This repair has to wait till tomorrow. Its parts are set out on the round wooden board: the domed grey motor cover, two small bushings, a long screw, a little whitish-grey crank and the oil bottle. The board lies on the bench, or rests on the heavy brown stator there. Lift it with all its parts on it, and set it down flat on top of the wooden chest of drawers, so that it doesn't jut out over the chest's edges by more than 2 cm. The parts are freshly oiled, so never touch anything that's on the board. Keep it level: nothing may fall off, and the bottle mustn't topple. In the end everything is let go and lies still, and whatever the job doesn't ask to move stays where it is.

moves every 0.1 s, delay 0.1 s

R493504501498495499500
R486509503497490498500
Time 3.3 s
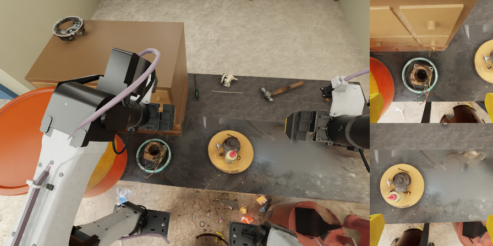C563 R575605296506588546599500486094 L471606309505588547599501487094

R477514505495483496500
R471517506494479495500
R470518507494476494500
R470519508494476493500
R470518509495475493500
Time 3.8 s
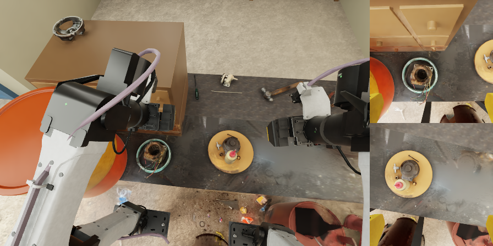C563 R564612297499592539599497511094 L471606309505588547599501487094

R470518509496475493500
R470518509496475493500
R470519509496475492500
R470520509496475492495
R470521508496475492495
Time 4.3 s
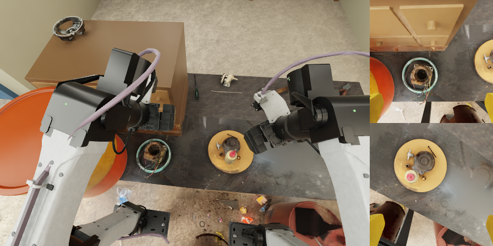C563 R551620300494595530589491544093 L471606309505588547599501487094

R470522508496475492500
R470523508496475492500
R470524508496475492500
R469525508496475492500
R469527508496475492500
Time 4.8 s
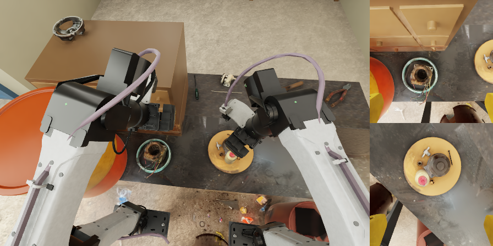C563 R538629302495598521569488572090 L471606309505588547599501487094

R470530508496475492500
R471532507495475492500
R472533506495476492500
R481523505497482494500
R482524504497483494495
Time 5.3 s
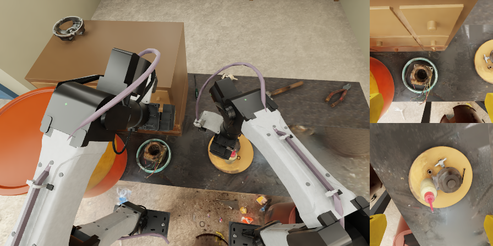C563 R525643305499599510539491592090 L471606309505588547599501487094

R481528506498482494495
R482527505497484495500
R484531502496483494500
R483533504496482494500
R484532503496483494500
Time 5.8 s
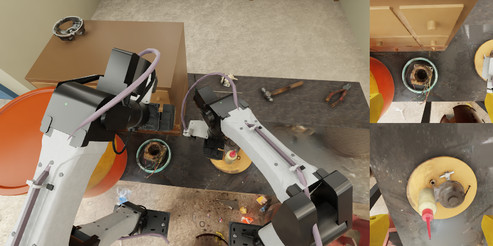C563 R519653306504600507521492597085 L471606309505588547599501487094

R486536502495484493500
R487538502496484494500
R488540503496483494500
R491542500496485494500
R493541500496487495500
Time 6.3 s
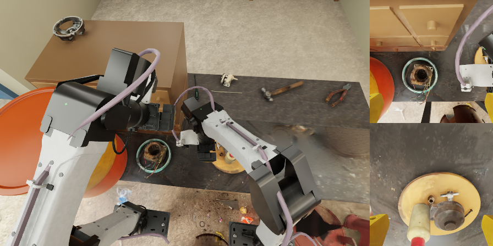C563 R513668307510599502501498600085 L471606309505588547599501487094

R495537500497489495500
R496532500497490496500
R497521500498493497500
R497517499499495498495
R497516500500497499495
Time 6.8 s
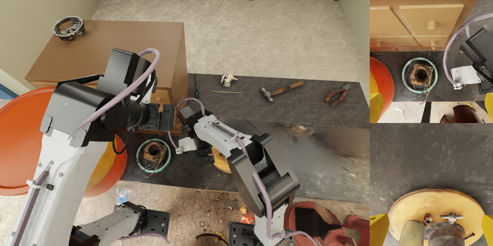C563 R512680307515599499489502599084 L471606309505588547599501487094

R498517499
R499517499
R498515499
R498513499
R498513499
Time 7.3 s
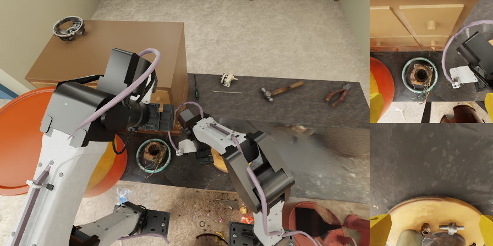C563 R512686307515599500488502599081 L471606309505588547599501487094

R498513499
R498511499
R499508498
R498505499
R498504500
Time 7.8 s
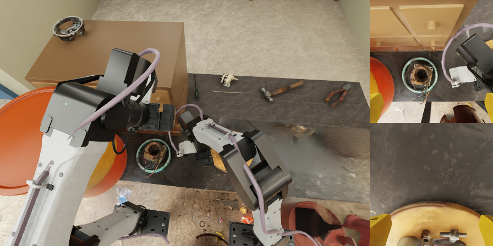C563 R512688307515599499488503599081 L471606309505588547599501487094

R498504500
R498504500
R498504500
R498503499
hold
hold
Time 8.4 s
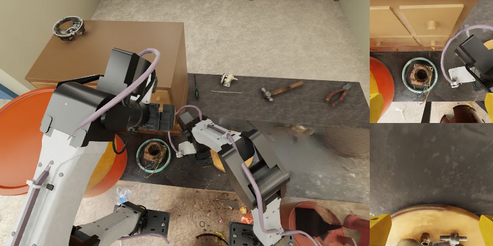C563 R512689307516599499487503599081 L471606309505588547599501487094

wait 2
R502504500
R503509500
R506514499
R509516499
R509513499
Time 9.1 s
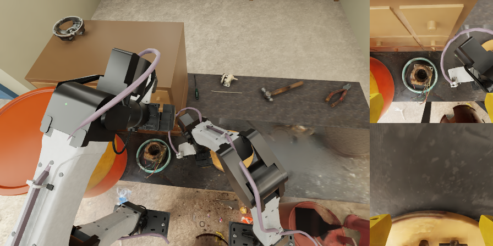C563 R512693307515599500486502599081 L471606309505588547599501487094

R509510500
R509508501
R509508502
R509506502
R509506502
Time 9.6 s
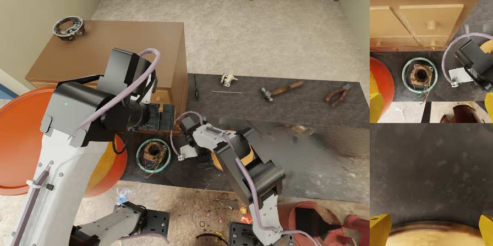C563 R513696306515599500485502599081 L471606309505588547599501487094

R510505502
R510504502
R510502501
R508501502
R507500502
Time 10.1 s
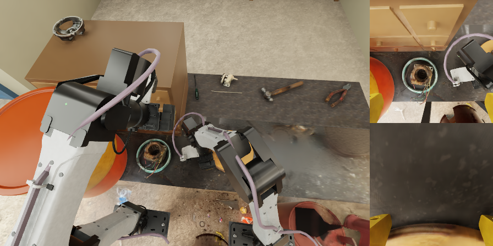C563 R515698306515599500485503599081 L471606309505588547599501487094

R506500503
R506500502
R505500502
R505499502
R504499502
R502499501
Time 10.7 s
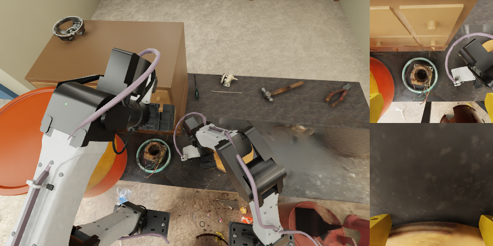C563 R516698307515599499486503599081 L471606309505588547599501487094

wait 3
R502499501
R503499501
R504499501
R505499502500501500500
R509499503500503500500
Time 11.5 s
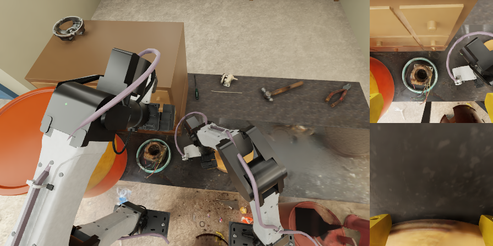C563 R517698307515599499486503599081 L471606309505588547599501487094

R514499504500505500500
R521498506500507500500
R527498507500508500500
R534499507500510499500
R540499508500512499500
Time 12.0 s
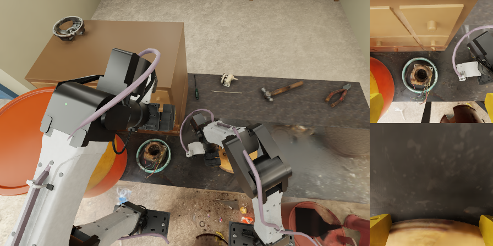C563 R522698309513599498492503600081 L471606309505588547599501487094

R546499507500513498500
R549498506500514498500
R551499505500514497500
R551499504500514497500
R536499501500509497500
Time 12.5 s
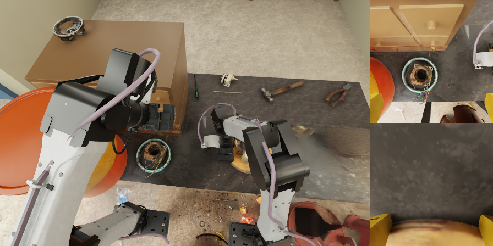C563 R538698313511599496510503599080 L471606309505588547599501487094

R535499500500509497500
R538499500500510497500
R532499499500508497500
R537499498500509497500
R539499498500510497500
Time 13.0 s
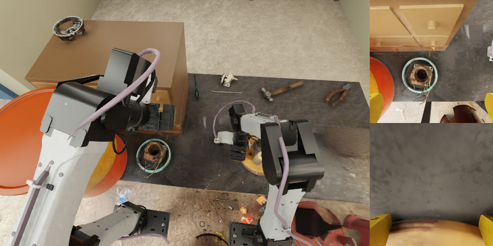C563 R551698314511599494524503597080 L471606309505588547599501487094

R532499498500508498500
R537499497499509497500
R539499497499509497500
R530499498500507498500
R534499499500508497500
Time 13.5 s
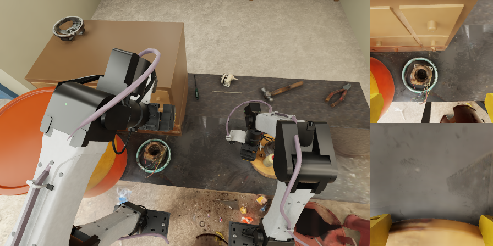C563 R564698314510599493536503593080 L471606309505588547599501487094

R537499498500509498500
R530499499500507498500
R535499498500509498500
R538499499500509498500
R531499500500508498500
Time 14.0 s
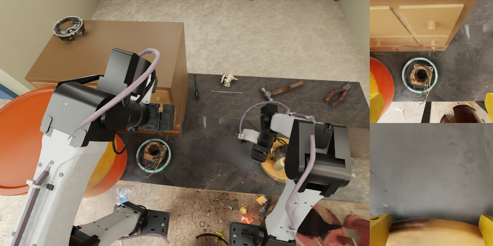C563 R576698312510599492547503588080 L471606309505588547599501487094

R536499498500509497500
R538499497499509498500
R532499498499508498500
R537499496499509497500
R539499494499509497500
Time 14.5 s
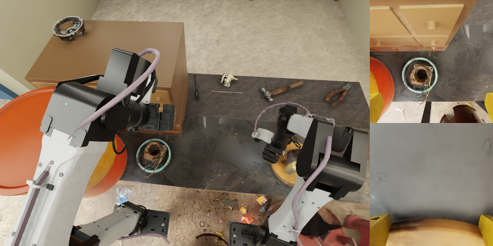C563 R589698309508599491558503581080 L471606309505588547599501487094

R532499496500507498500
R536499492499508497500
R538499491499509497500
R532499494499508498500
R536499490499509497500
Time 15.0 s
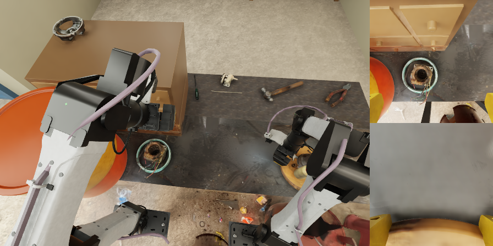C563 R600698306507599490568503574080 L471606309505588547599501487094

R538500487499510498500
R532500490499508498500
R535500487499509498500
R534500486498509498500
R529499489499507498500
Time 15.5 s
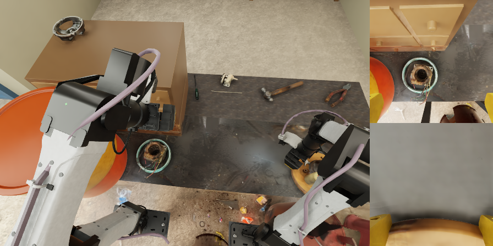C563 R612698301506599489576503565080 L471606309505588547599501487094

R529500488498507498500
R526500489498506498500
R525500490499506498500
R520500492499504497500
R518500493499504498500
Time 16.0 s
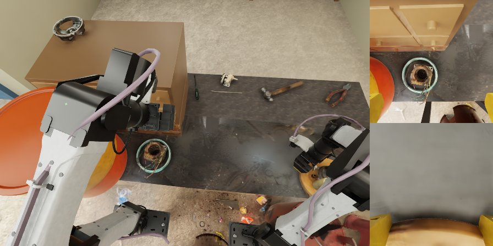C563 R620698296504599488582503557080 L471606309505588547599501487094

R516500494498503498500
R517500494499504498500
R517500494499504498500
R515500495498503498500
R515500495498503498500
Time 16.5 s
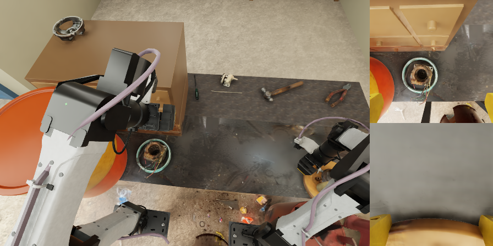C563 R624698294504599488584503554080 L471606309505588547599501487094

R515500495498503498500
R514500495499503498500
R513500495499502498500
R511500497498502498500
R509500498
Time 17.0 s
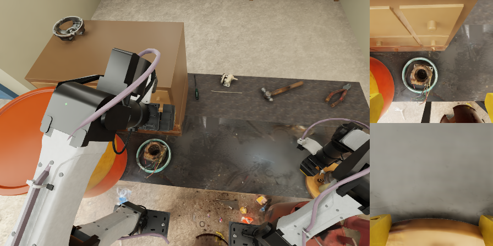C563 R625698293504599488585503552080 L471606309505588547599501487094

R509500499
R509500499
R509500499
R508500499
R506500498
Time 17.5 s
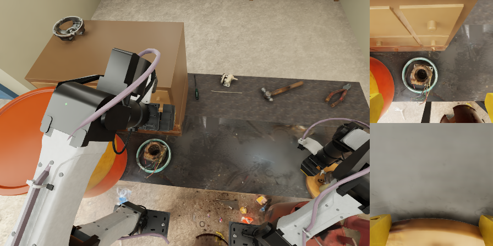C563 R626698293504599487585504552080 L471606309505588547599501487094

R504500498
R502500499
hold
hold
hold
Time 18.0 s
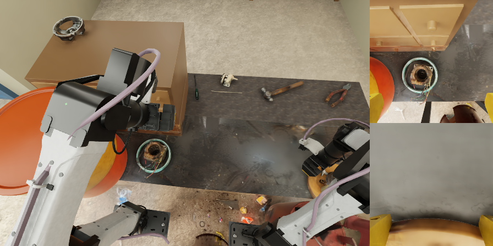C563 R627698292505599486586503551080 L471606309505588547599501487094

hold
R499496505502500499500
R498491509503500499500
R499476511506503499500
R499461513510505498500
R500441510516511500500
R500423506521516501500
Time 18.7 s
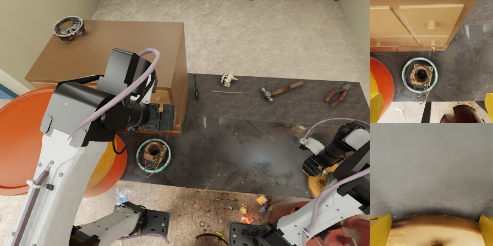C563 R627696291505599486587503549080 L471606309505588547599501487094

R497420502524518504500
R490426501525519507500
R483437501525518510500
R480442501525518511500
R478446501525518512500
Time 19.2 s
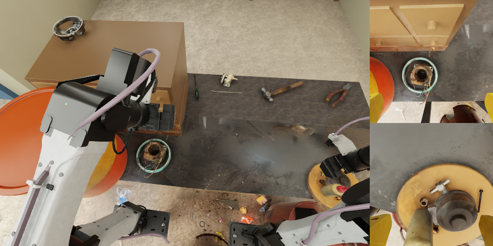C563 R629671285499600504597500525080 L471606309505588547599501487094

R476449500525518512500
R475454499524518512500
R474458497524518513500
R475463497523519513500
R476465497523519513500
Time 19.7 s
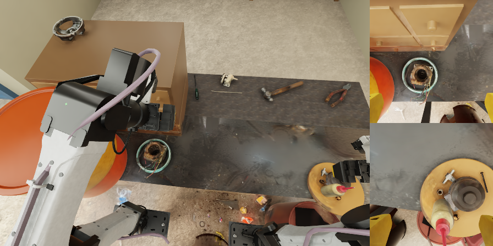C563 R625655278492595529599510496080 L471606309505588547599501487094

R476467497523519512500
R477468497524519511500
R479470498524519511500
R480472498524519511500
R482475498524519511500
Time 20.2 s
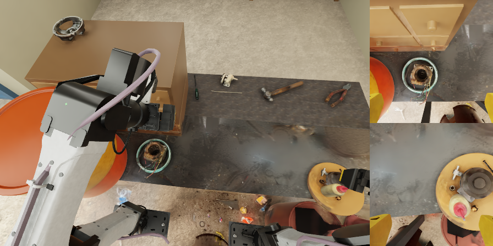C563 R622648271493588548594523473080 L471606309505588547599501487094

R484477498524519510500
R487478499524519508495
R488479499524519507495
R489481499524519507500
R491483498524519507500
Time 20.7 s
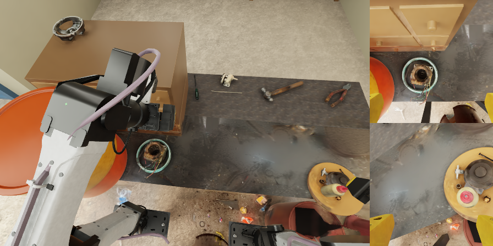C563 R621645263503575566577540451076 L471606309505588547599501487094

R492486498525518508500
R492488498525518508500
R494491498525517507500
R494492498526517507500
R495495498526516507500
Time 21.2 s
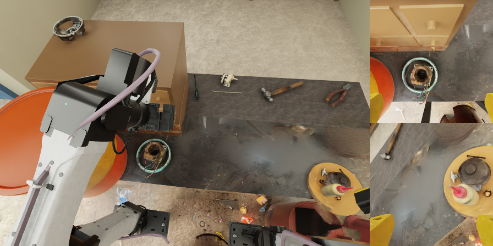C563 R623647256517562576559556441076 L471606309505588547599501487094

R495498498527516508500
R497501497527515509500
R497505497528514510500
R498512497529513512500
R496518498529512515500
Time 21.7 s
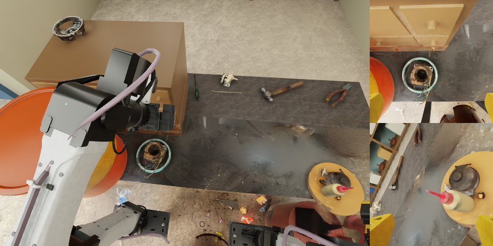C563 R627654249536546582539572443076 L471606309505588547599501487094

R495522499530510516500
R495523499530509516500
R492513504525505513500
R491513505524504513500
R494516503524503511500
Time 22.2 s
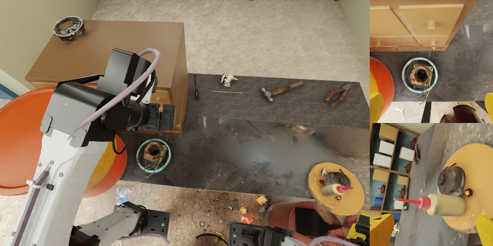C563 R630668244546532583517588457076 L471606309505588547599501487094

R492518503523503512500
R489521505523502513500
R491521505522502512500
R490525504523502514500
R487524505523501515500
